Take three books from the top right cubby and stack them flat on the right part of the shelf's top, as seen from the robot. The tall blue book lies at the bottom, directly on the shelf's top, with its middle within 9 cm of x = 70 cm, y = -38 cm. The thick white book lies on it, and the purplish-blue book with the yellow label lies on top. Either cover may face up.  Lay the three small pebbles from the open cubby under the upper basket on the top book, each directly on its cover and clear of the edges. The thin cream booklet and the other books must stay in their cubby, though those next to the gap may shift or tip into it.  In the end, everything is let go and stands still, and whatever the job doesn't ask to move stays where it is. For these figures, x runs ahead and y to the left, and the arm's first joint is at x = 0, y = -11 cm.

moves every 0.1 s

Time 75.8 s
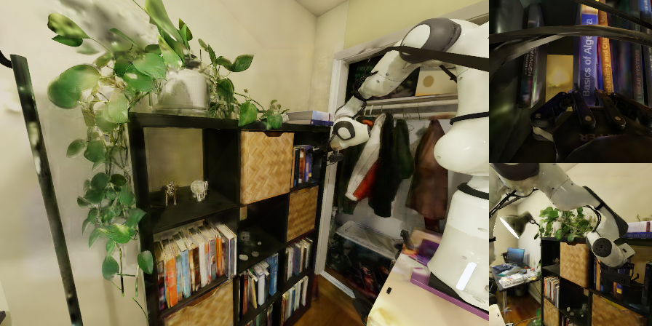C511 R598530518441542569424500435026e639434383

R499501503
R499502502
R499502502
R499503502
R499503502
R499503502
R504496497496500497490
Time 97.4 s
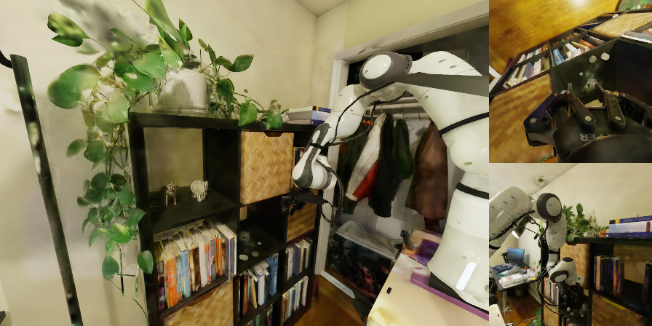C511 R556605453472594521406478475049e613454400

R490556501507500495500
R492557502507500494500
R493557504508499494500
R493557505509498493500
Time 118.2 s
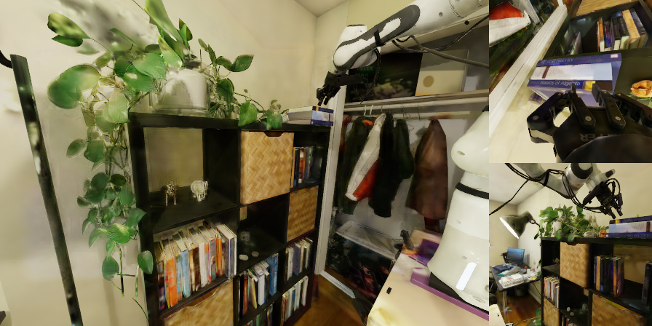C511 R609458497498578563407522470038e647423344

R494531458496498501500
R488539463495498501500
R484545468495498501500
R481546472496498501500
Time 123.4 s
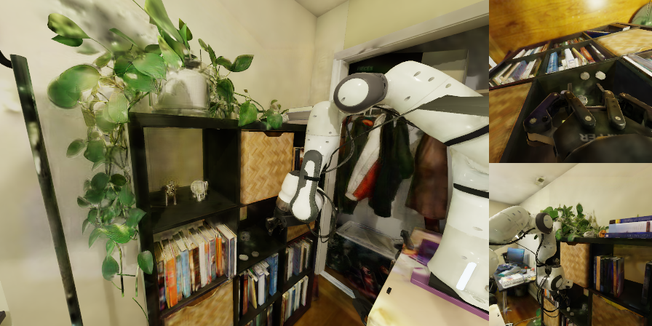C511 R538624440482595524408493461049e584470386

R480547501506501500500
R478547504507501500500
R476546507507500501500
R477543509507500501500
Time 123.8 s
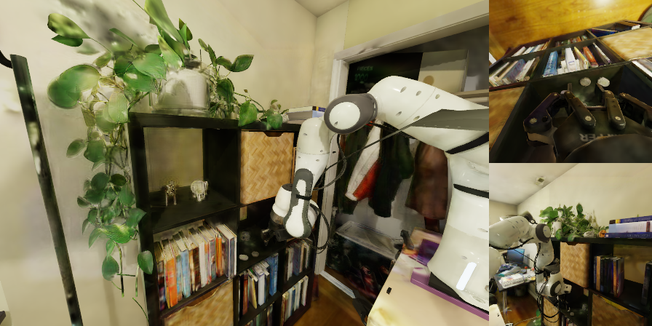C511 R534638440485595528409498460049e576484383

R474540515507498503500
R472538520507496503500
R472535523507495504500
R478526518505496504500
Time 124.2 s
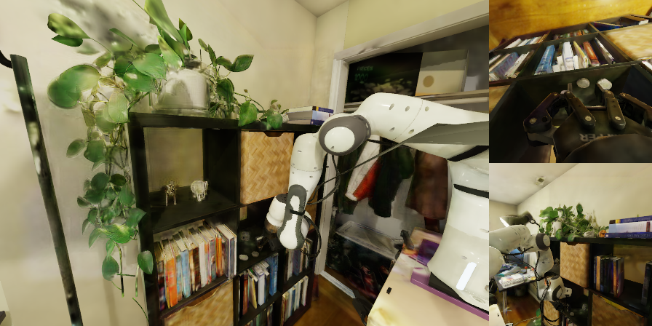C511 R527648445483593533410499456049e572497381

R480522516505495503500
R481518514504495503500
R482514514504495503500
R485513512503495502500
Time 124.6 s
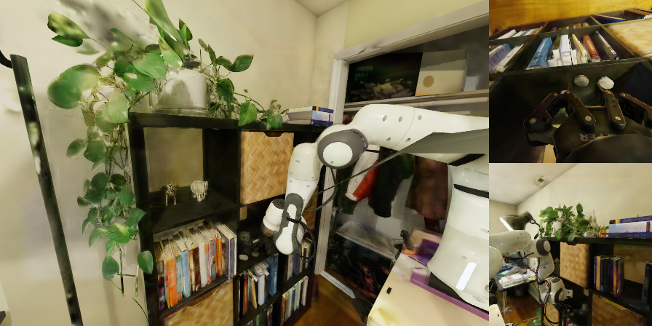C511 R523653449481592535412500453049e572505382

R488511510502496502500
R491510508502497502500
R493509507501497501500
R494508506501497501500
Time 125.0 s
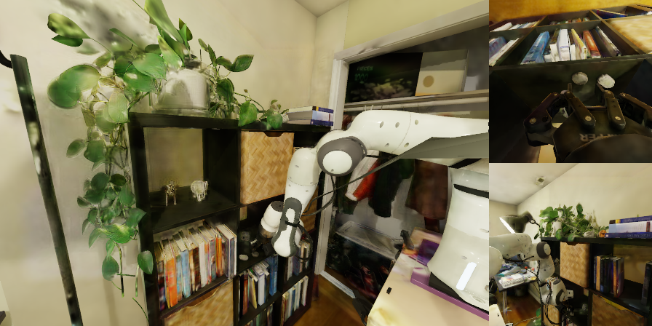C511 R519655452479590537413500450049e572510382

R495508505
R495508505
R497506503
R499505502
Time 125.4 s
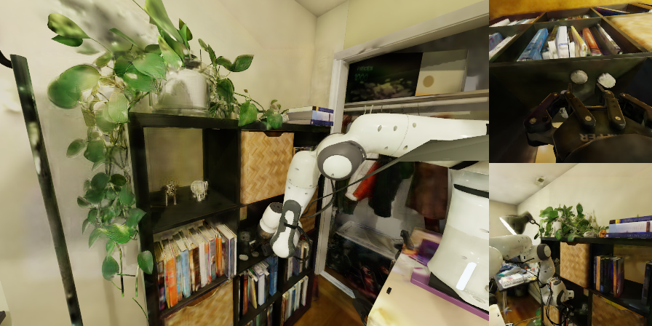C511 R517657453478590538414500449049e573513382

R501503500
R502503499
R502502499
R503502499
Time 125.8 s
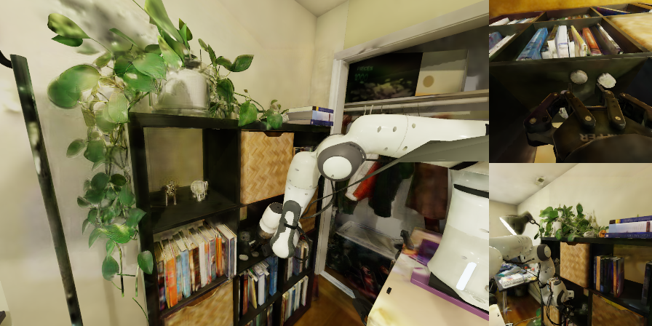C511 R517657454477590538414500448049e573514382

R503501499
R502501499
R500501497
R499500496
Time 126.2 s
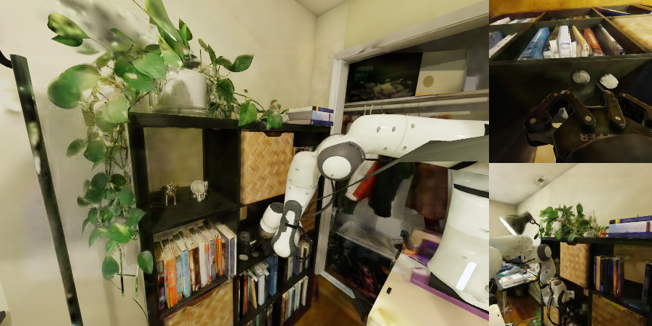C511 R518658454478590538415501447049e573514383

R498500496
R499500497
hold
hold
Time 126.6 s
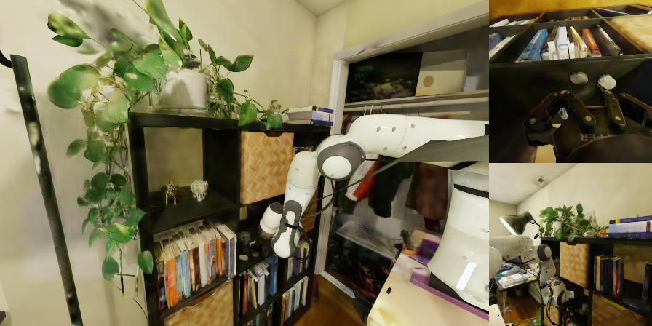C511 R517658453477590537414500448049e573514383

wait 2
R501510504501499500509
R501521507501499500509
R500528509501499500507
R497531510
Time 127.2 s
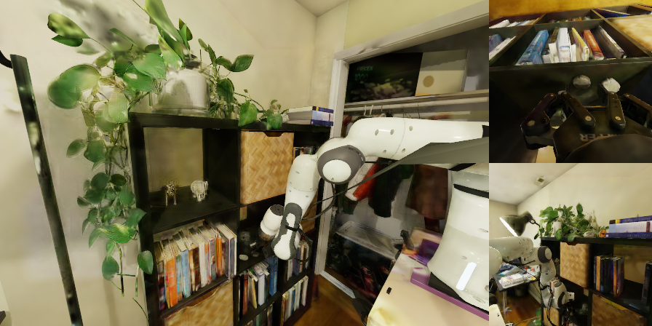C511 R519662454478590537414500448058e574517384

R495524508
R494516507
R494509505
R494504504
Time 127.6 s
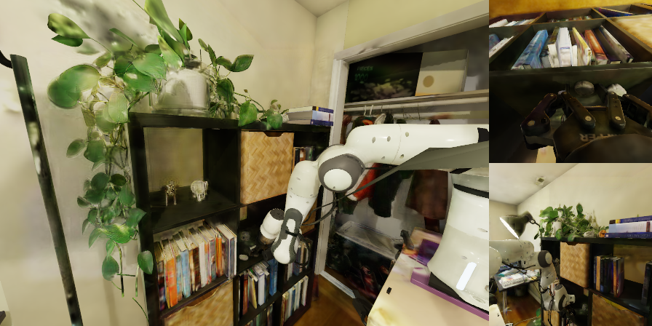C511 R518666455477590537415500448058e576523384

R495503503501499500460
R497502502500499500460
R498502502500499500460
R500503501500499499460
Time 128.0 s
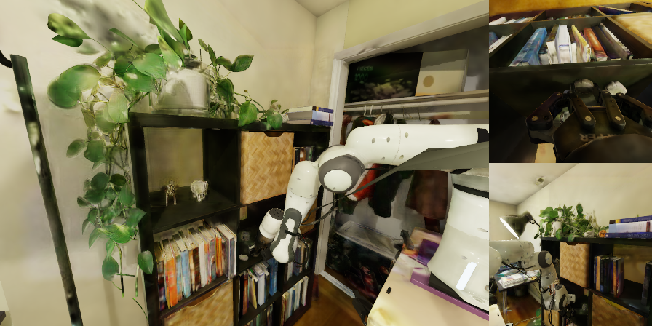C511 R517666456477590537415500448040e576523385

R501504499500499499460
R502504498500499499460
R502504498500499499460
R502504498
R502504498
R502504498
R502504498
R504489494
R507475490
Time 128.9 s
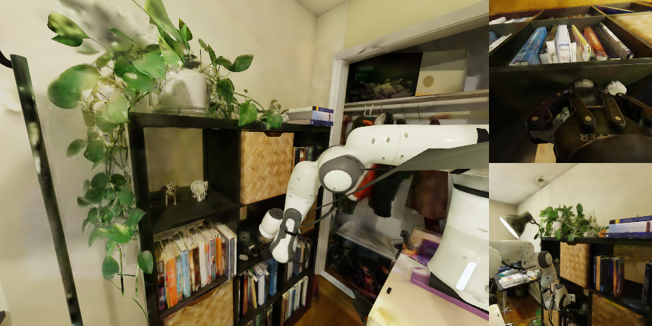C511 R517666457477590537415500448040e576523385

R514465482
R521455475
R518458477
R515466481
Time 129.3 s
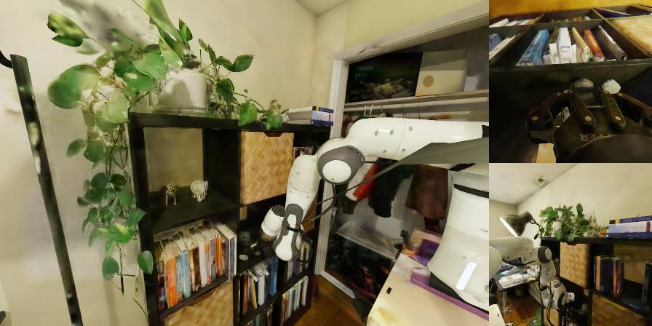C511 R520660453477590537415500448040e574516384

R512474486
R509479490
R507482492
R505483494
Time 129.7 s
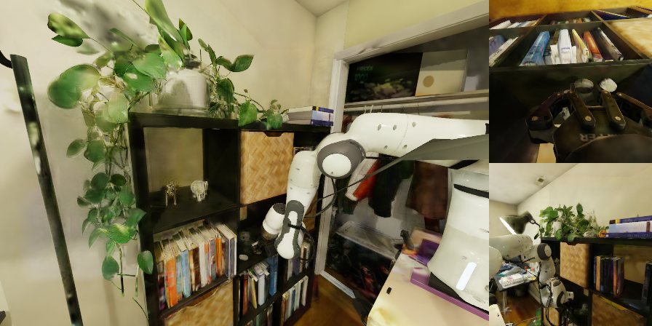C511 R521658452477590537415500448040e573512383

R506487494
R509493494
R512499495
R511503496
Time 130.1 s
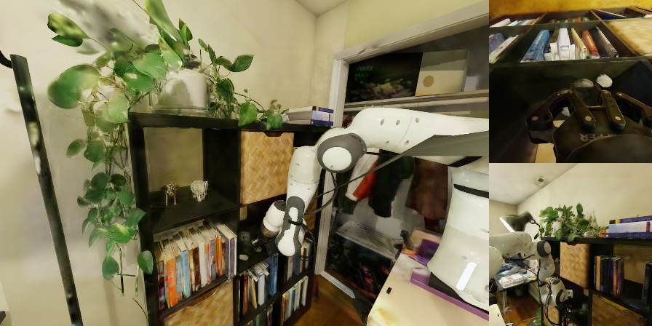C511 R521653450477590537415500447040e572508382

R507505498
R503504500
R499503502
R497502503
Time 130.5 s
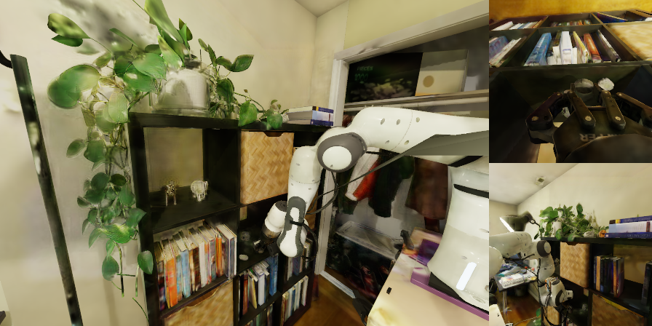C511 R523654450478590537415500447040e572507382

R497502503
R497502503
R497502503
R497502503
R498502502
R499502502
R500503501
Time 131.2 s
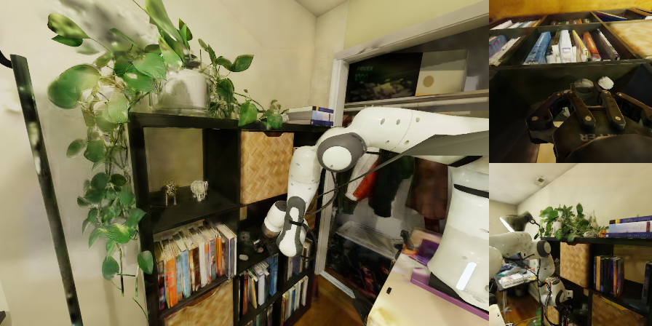C511 R522654450477590537415500447040e572508382

R500503501
R500503501
hold
hold
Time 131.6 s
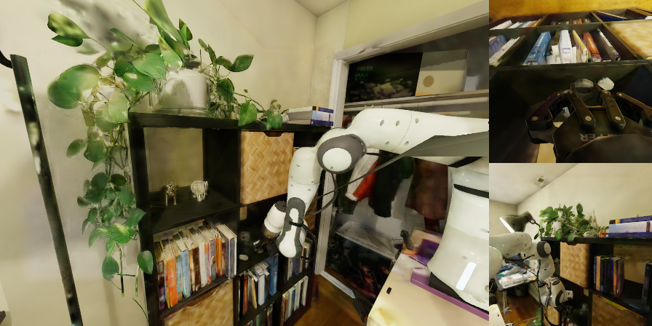C511 R522654450477590537415500447040e572508382

hold
hold
hold
R515485487500496499490
R529471473500492498490
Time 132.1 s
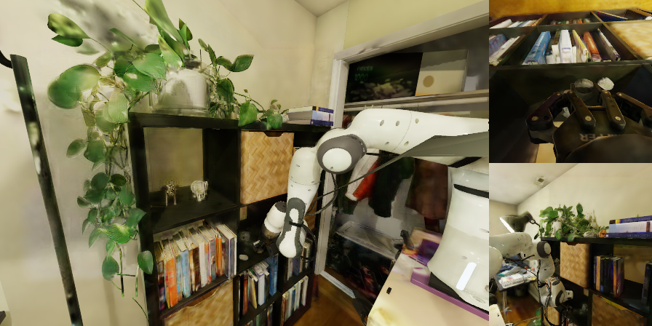C511 R523654450476590538416501446040e572507382

R539453467498492498490
R545439463495495497490
R535446468494497497490
R533438473490504497490
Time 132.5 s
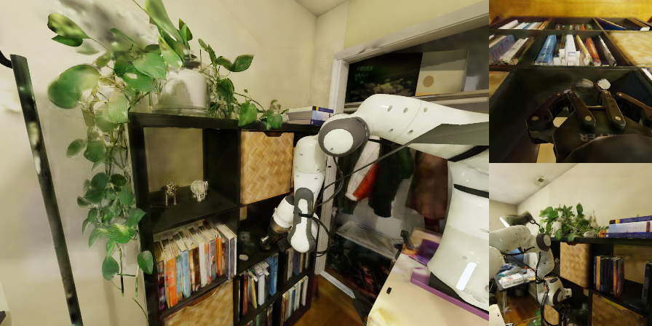C511 R531645445476590537419502442040e573497383

R533434476487510497490
R538426478484514497490
R530440480486511498490
R532434480485513498490
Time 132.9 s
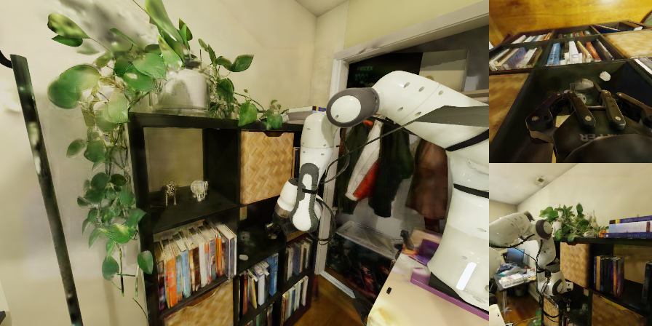C511 R539628444482594530413499452040e581475385

R535432481484515498490
R539425483483517497490
R531439484487513498490
R533436488489511499490
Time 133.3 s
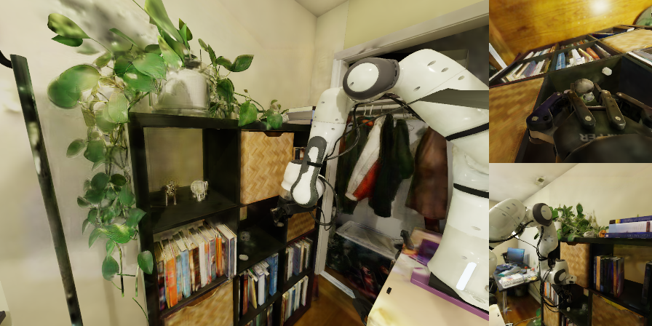C511 R547611445487597521407496464040e593457386

R536435490490510499490
R541431495492507499490e556442476
R544426501494505500490e559443469
R546423505496502501490
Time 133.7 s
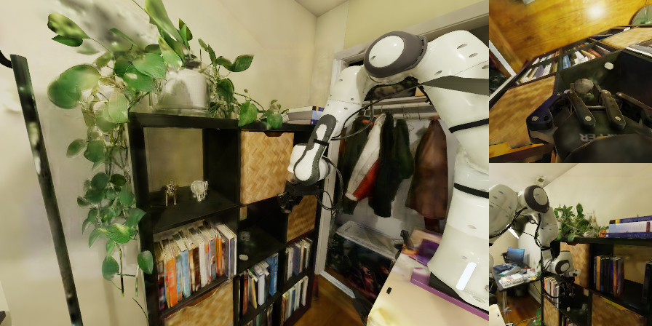C511 R556594448489598516404494472040e607444383

R547424507497501501490
R549426510497500501490
R549427511
R548428512
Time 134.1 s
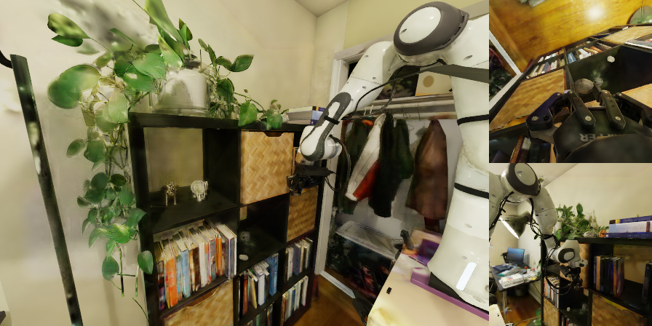C511 R566576455488598515404493473040e620434376

R547429513
R547429513498500501490
R546430515
R543429517
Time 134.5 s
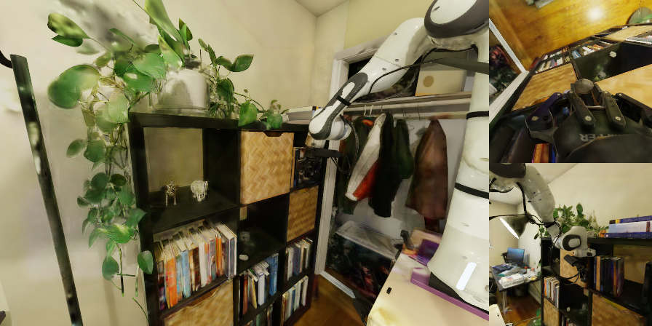C511 R579557462488598514404492473040e632427367

R540428519498500501490
R538428519500499500490
R537428520502498500490
R536428520504498499490
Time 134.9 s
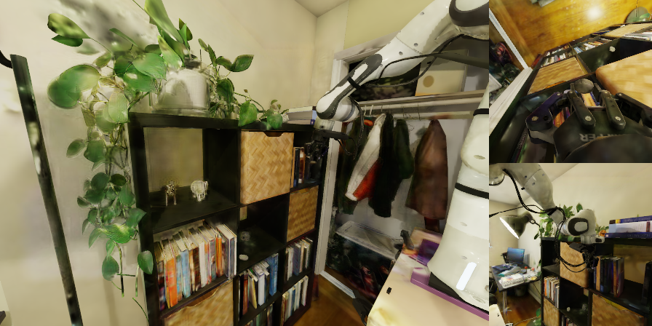C511 R590537469486598514404490472040e640425359

R537428521505498497490
R537427521505497496490
R536426521506497496490
R536426521506497496490
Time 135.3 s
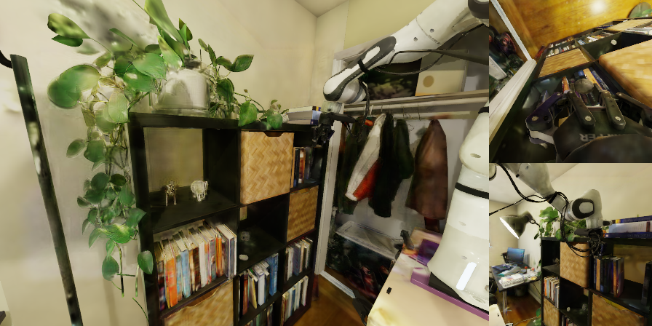C511 R599513477485597520405492468040e645424353

R536426522506498496490
R537427522506498495490
R537427523506498495490
R537427523506498495490
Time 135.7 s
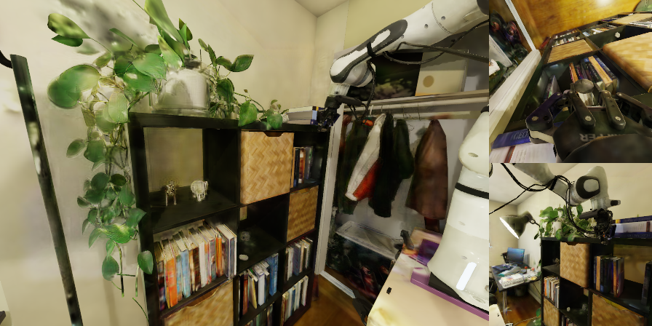C511 R607491484485595526406495465040e648423351

R537428524506499495490
R537428524506499495490
R537428525506499494490
R537429527505499494490
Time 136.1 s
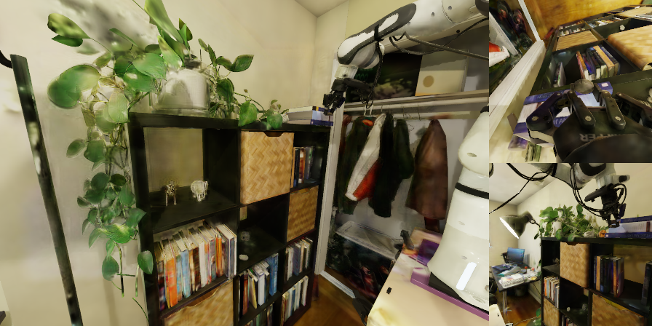C511 R615469490485593533407498462040e648424352

R536430530505499494490
R530442539504499495490
R522452547504499497490
R510472553
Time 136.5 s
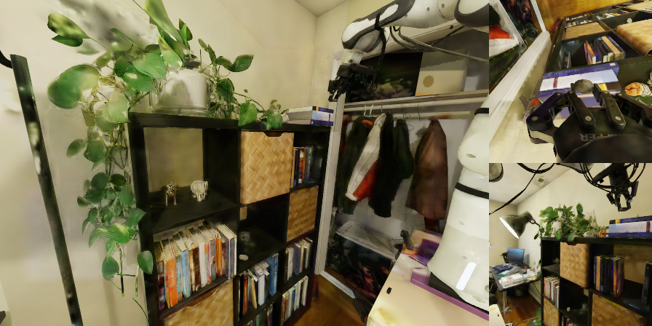C511 R622451499485591538409502460040e645425359

R503488558501500499490
R498498557500500500490
R497502557
R497503555500501500490
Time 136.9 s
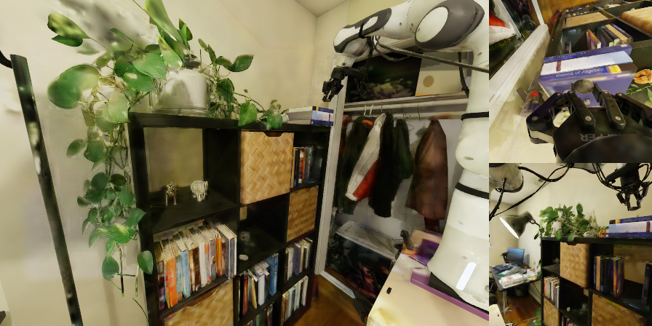C511 R619450514482590539409500458040e639429373

R498501550
R500500540500501499490
R503505531e497521537
R504508523e500515525
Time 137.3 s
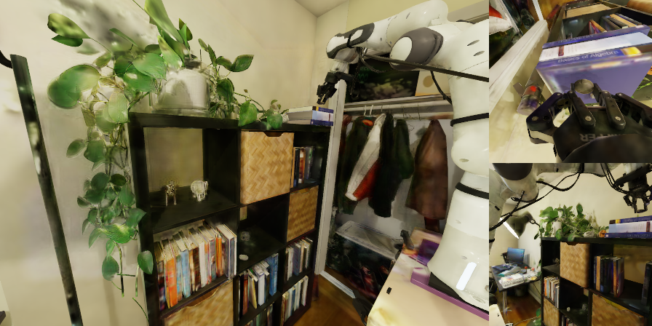C511 R617452525481590540410500457040e636435386

R504510517500501499490
R506510513
R506508510
R506506510
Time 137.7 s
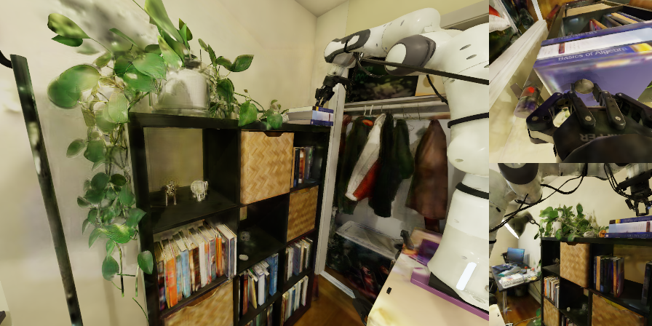C511 R616456528481590539410499457040e636437389

R505505510
R505505511
R505506512
R506504511
